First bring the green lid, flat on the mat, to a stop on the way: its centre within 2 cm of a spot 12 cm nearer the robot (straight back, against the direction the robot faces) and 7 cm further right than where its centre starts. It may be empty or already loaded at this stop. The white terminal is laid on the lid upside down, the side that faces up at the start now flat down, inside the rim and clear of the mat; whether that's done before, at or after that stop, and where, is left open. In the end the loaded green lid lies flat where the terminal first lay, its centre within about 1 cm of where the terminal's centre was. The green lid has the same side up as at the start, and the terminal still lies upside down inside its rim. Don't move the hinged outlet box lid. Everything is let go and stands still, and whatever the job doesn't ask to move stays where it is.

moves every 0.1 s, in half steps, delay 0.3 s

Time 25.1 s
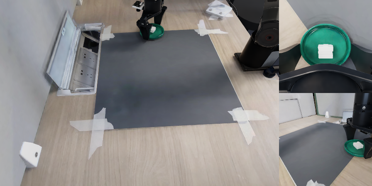C554 R510608403497600497451496413091

R500500504
R500498504
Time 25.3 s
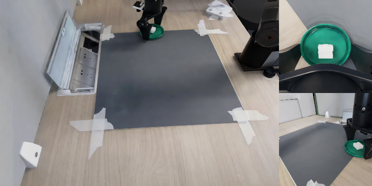C554 R510608403497600497451496413091

R500500504
R500500504500500500514
R500498504500500500510
R500500504500500500508
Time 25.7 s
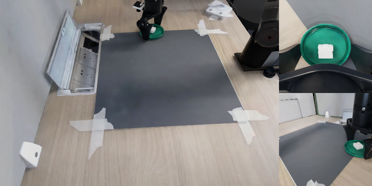C554 R510608403497600497451496413091

hold
hold
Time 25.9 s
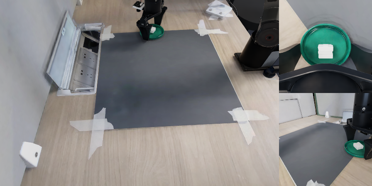C554 R510608403496600497451496413095

hold
hold
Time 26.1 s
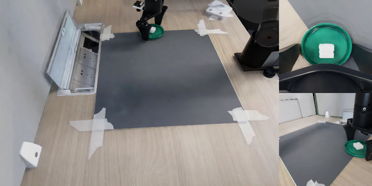C554 R510608404496600497451496413099

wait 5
R497498501502500501481
R497498501502500501481
R498498499500500500489
R499498497500502500490
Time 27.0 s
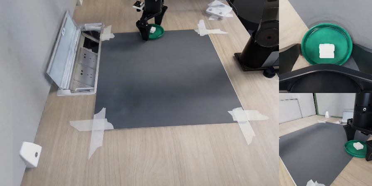C554 R510608404496600497451496413095

R501498498500500500490
R500500500
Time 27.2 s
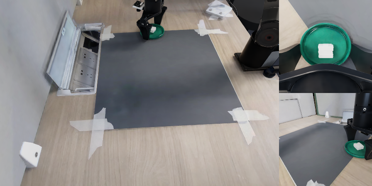C554 R510608404496600497451496413091

R498490488500494500490
R498482475500490500490
R496476453500480500490
R496472429500470500490
R498478397501462498490
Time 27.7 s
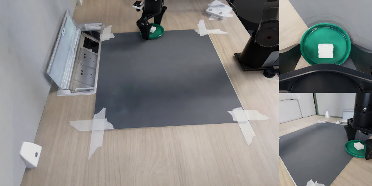C554 R510608403496600498451496413091

R500482376499458497490
R499486363499460497490
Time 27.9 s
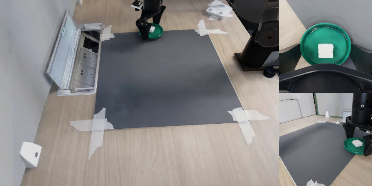C554 R508606400495600498455496411091

R498488360501462498490
R498492360501464498490
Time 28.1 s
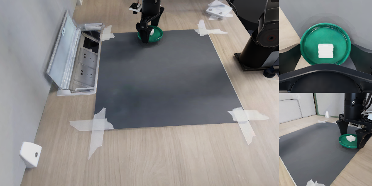C554 R507604392495600497465496406091

R499496363501466498490
R501498366501466498490
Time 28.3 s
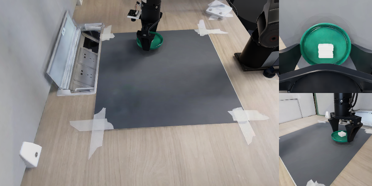C554 R506603381496600497477496403091

R501500366501466498490
R498502371501466498490
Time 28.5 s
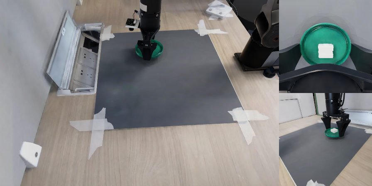C554 R505603369496600496487496401091

R497506375501464498490
R497510394503466499490
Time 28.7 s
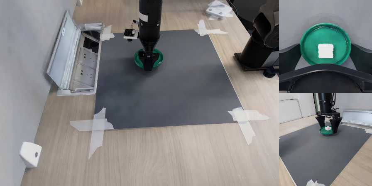C554 R505602358497600496497496400091

R499512410503470499490
R499512435503474499490
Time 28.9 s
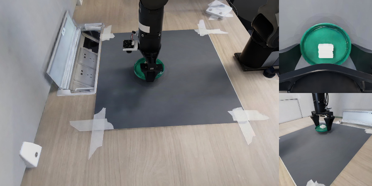C554 R504603347497600495507496400091

R498512449503478499490
R499514467503482499490
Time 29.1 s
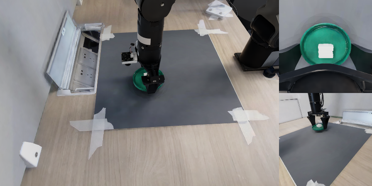C554 R503603338497600495517496402091

R499516476503486499490
R500512489503490499490
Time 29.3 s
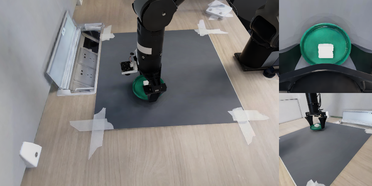C554 R503604332498600495523496403091

R500506496503492499490
hold
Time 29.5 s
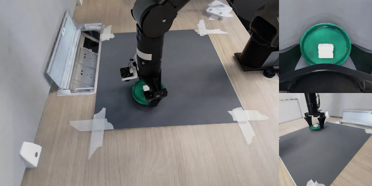C554 R503605330498600495526496404091

hold
hold
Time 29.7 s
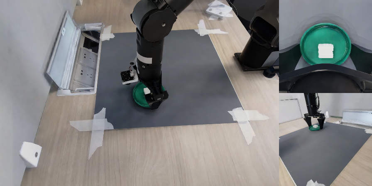C554 R503606329499600495528496404091

hold
hold
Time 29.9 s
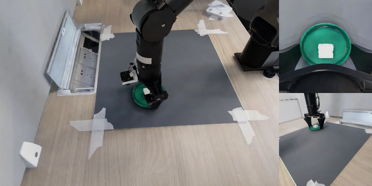C554 R503606329499600495528496404091

hold
hold
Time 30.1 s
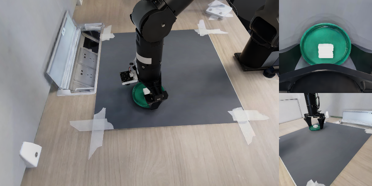C554 R503606329499600496529496404091

hold
hold
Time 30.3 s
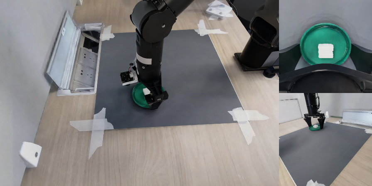C554 R503607329499600496530497405091

R499504497
R497506497
R497506497
R499506497
R498504499499502502514
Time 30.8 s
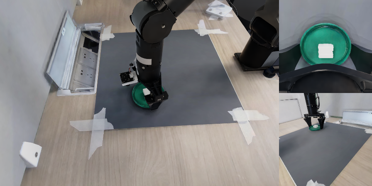C554 R503607328499600496531497405091

R498502499499502502510
R500502500500502500508
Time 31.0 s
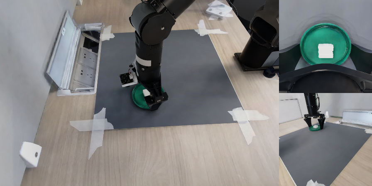C554 R503607328500600496531497405091

hold
hold
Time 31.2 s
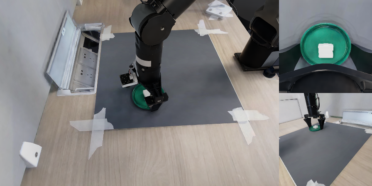C554 R503607328500600497531497405095

hold
R500484500
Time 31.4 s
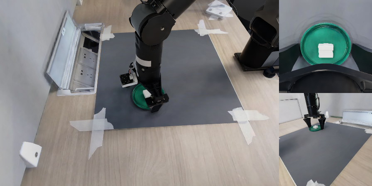C554 R503608328500600497531497405099

R500466500
R500438500
R500414500
R502408501
R504412502
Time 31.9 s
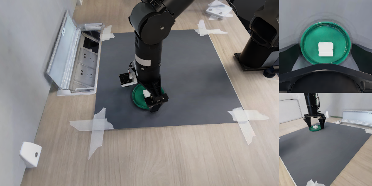C554 R502606328499600496531497405099

R506442502
R506466502
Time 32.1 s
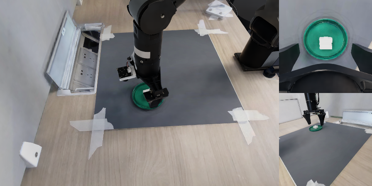C554 R502600328499600496531497405099

R506484500
R504488502
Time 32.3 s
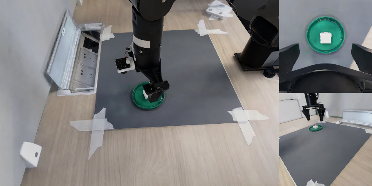C554 R501593328499600496531497405099

R502488501
R502488501
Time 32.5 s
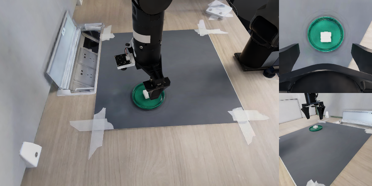C554 R502592328499600496531497405099

R502490501
R502494501
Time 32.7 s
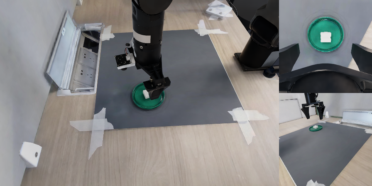C554 R502592328499600496531497405099

hold
hold
